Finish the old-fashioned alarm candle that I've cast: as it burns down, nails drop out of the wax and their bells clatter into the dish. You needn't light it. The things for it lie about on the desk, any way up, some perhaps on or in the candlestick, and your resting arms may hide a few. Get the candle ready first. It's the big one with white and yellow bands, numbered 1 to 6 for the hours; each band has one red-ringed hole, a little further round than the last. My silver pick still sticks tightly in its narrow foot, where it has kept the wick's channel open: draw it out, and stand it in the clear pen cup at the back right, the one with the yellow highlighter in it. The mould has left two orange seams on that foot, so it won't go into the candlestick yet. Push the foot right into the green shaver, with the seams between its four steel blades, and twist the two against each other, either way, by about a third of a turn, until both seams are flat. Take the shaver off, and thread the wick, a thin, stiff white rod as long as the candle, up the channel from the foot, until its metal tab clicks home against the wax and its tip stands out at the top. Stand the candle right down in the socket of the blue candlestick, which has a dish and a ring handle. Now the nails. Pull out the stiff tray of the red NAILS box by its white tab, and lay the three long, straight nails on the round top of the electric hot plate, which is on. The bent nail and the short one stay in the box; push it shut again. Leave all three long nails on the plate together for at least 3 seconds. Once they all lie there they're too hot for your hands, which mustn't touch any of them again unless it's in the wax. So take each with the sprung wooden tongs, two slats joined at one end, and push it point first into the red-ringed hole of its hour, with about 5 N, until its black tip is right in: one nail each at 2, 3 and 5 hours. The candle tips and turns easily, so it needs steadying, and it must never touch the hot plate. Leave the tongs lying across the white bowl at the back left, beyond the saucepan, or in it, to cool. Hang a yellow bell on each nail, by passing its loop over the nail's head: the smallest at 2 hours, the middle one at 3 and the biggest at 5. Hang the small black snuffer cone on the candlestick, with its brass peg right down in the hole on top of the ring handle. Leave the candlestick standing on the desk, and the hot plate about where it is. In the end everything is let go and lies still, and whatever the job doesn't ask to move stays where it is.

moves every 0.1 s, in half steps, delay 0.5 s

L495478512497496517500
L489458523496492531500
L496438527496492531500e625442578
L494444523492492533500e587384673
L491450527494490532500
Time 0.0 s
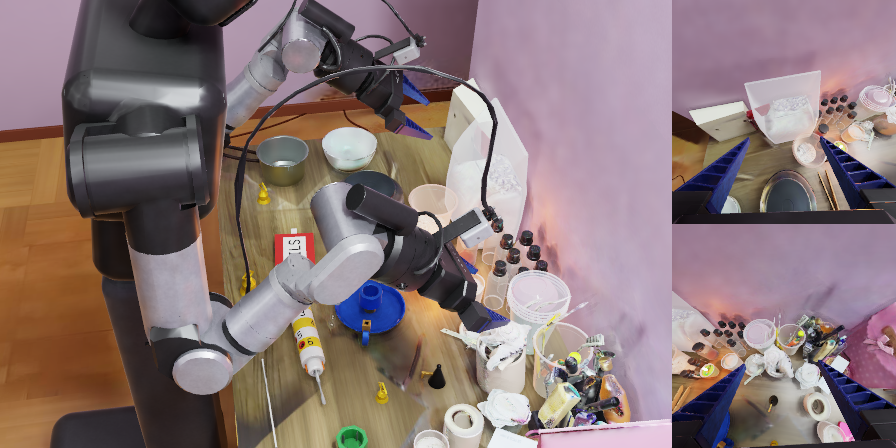C542 R559718454577558525531500405104e457713428 L545715561584555500498503400103e441713561

L484460530497488538500e542328651
L486464525493488535500e538358584
L488470515488486533500
L486480507486482530500
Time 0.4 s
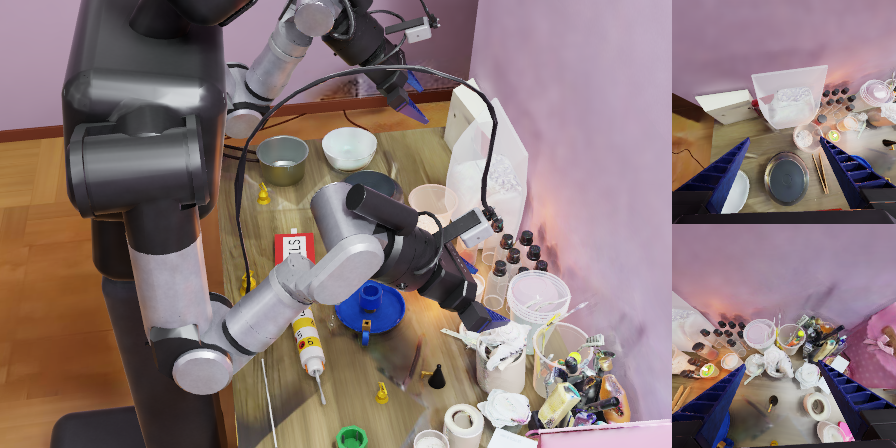C542 R559718454577558525531500405104e457713428 L542706565568573500503496400103e457700575

L485486501482482527500
L482494496481482525500
L480498492481478525500e506458508
L478510482479476522500e499474507
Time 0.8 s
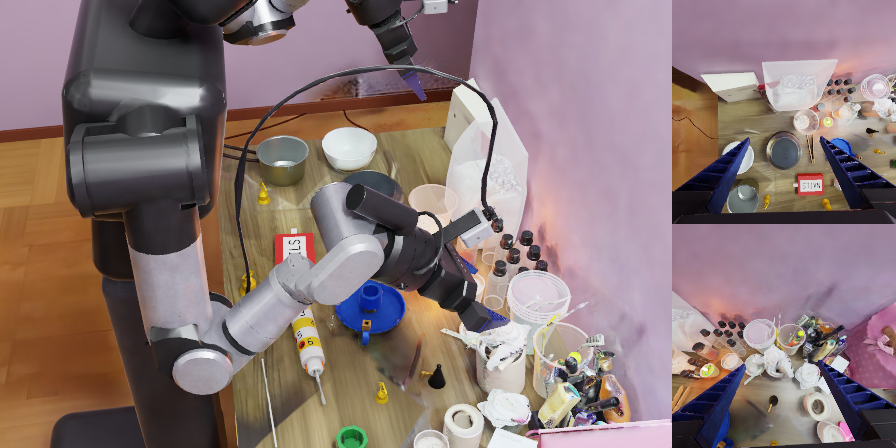C542 R559718454577558525531500405104e457713428 L538699569546589499514491401103e465673599

L479518477478474518500
L473534464479474515500
L473542455479472511500
L482528469487486505500e473492518
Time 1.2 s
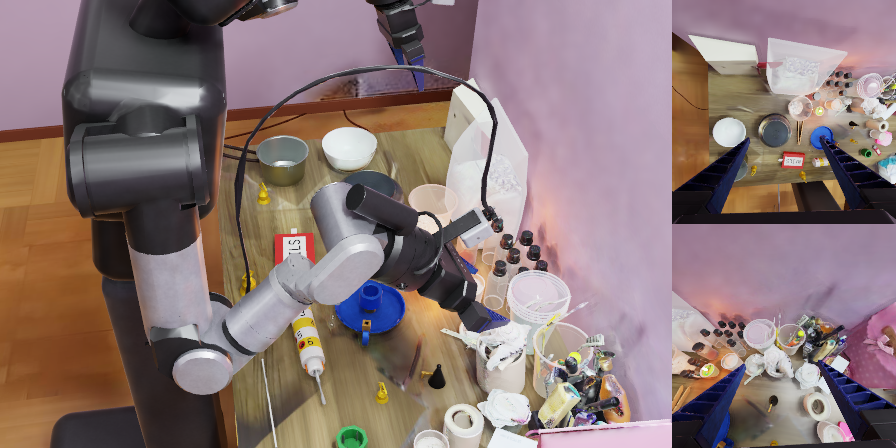C542 R559718454577558525531500405104e457713428 L534698567528595491530482406103e468664602

L484528468489486501500e471480522
L478540462488478504500
L475544459489482505500
L479540459490482503500
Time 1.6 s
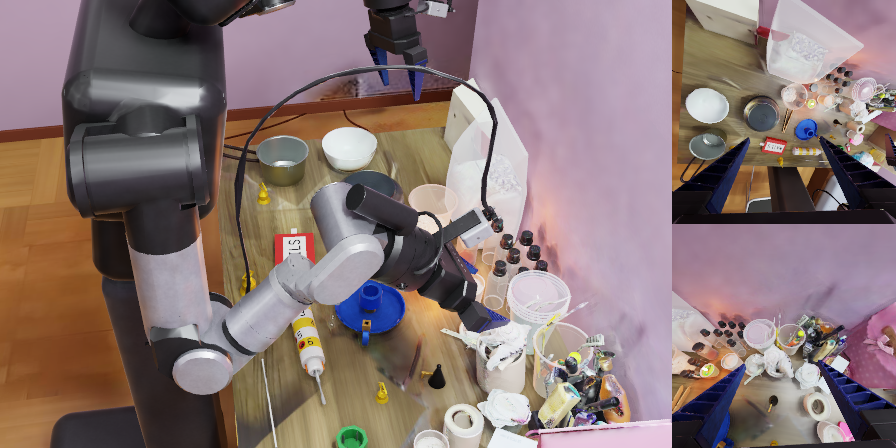C542 R559718454577558525531500405104e457713428 L529704560521596480551472419103e466663603

L476544452489480501500e474516506
L472548449489478501500e475520504
L471548452493480504466
L471548447491480504466
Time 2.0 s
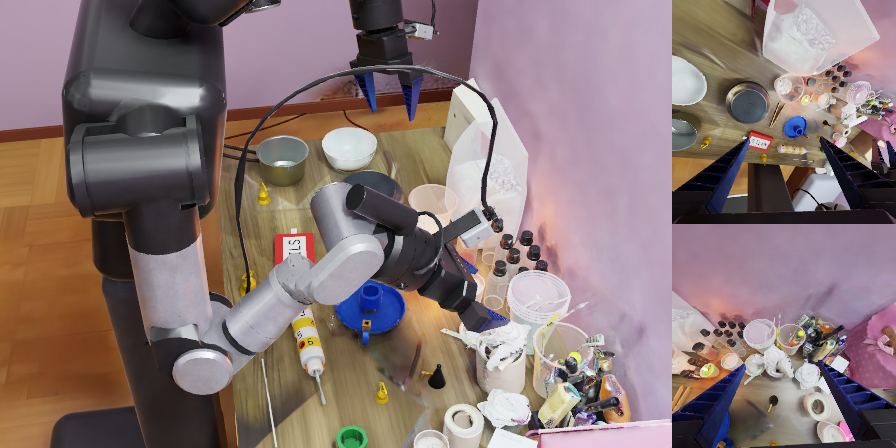C542 R559718454577558525531500405104e457713428 L526710553522594475562467429103e461665605

L473546446490480503480
L479530463495488503500
L478528464495488503500
L478538455493482504500
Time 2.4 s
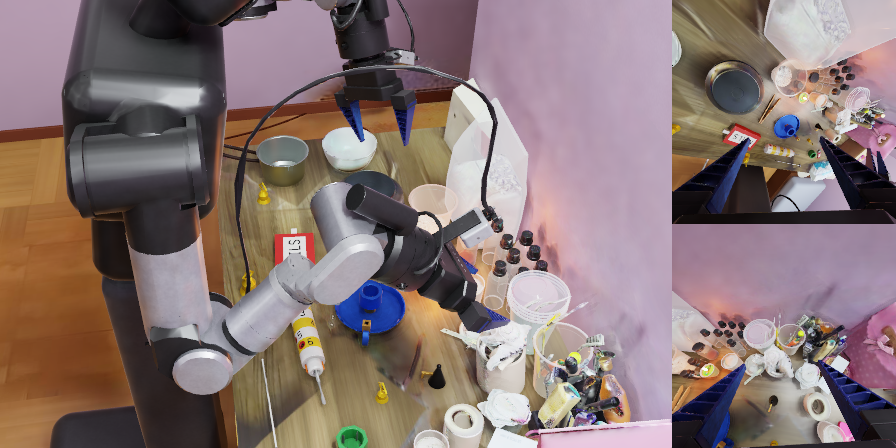C542 R559718454577558525531500405104e457713428 L521719543526593473573463443089e457670605

L467546443492482506500
L479528463496490504500
L477526462496490506500
L476534456495480507500
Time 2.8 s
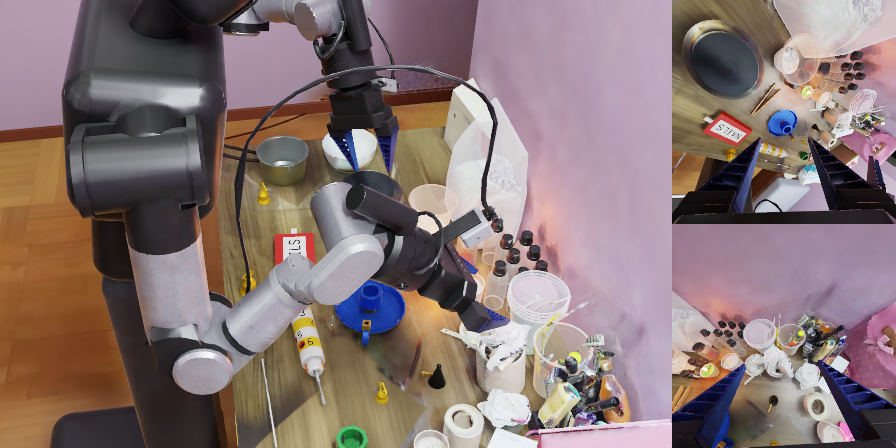C542 R559718454577558525531500405104e457713428 L518727535528592472581461455070e455677603

L465542444494482510500
L476528465496490506500
L475526463496488506500e495536469
L472532454496482511500
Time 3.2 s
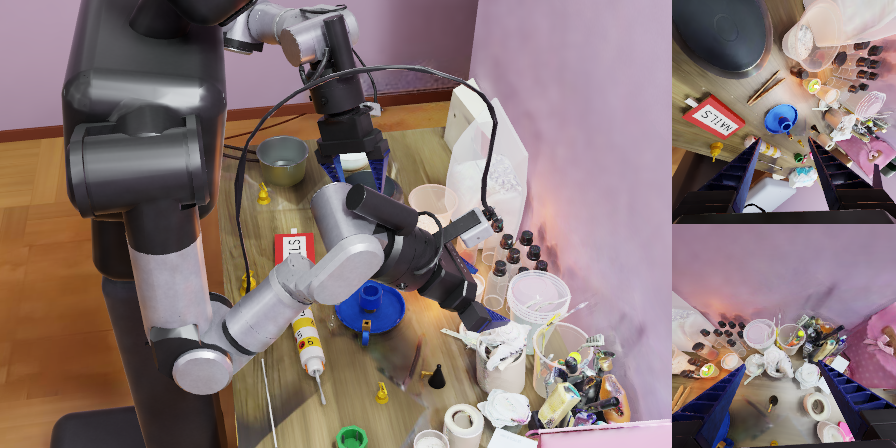C542 R559718454577558525531500405104e457713428 L513734527529592472587463467070e455684598

L461538441494482514500
L478524466497488508500
L476526465496488511500
L472532454496482513500
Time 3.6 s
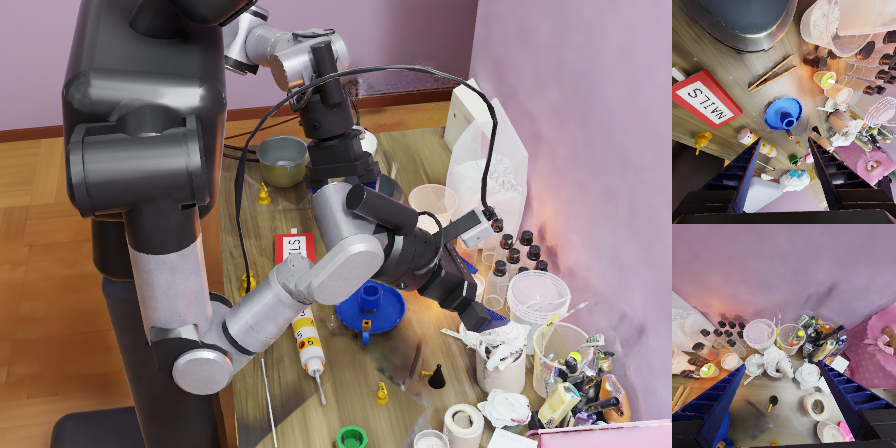C542 R559718454577558525531500405104e457713428 L509740519528592473592466479070e454692592

L461538446495482516500
L461534446496482518500
L462532447496482518500
L468526454496484515500e503514467
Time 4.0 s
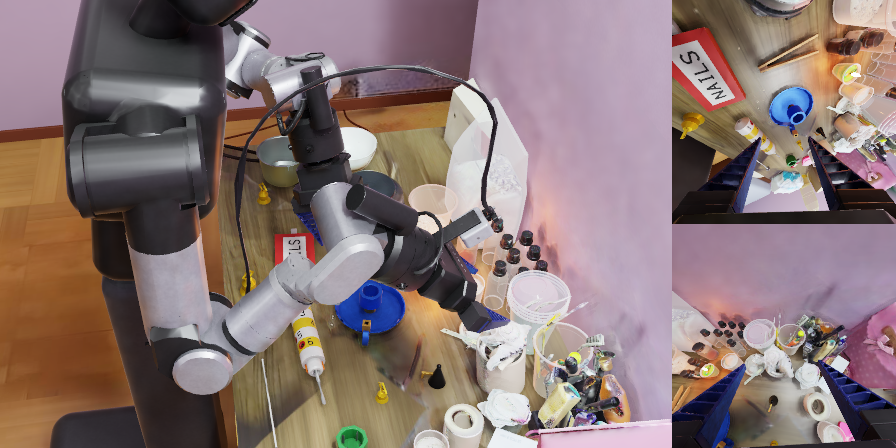C542 R559718454577558525531500405104e457713428 L503746509524593473596473491070e454699584

L478518473498492510500e509504487
L486512476497494508500
L485512474496492511500
L482512478498494510500
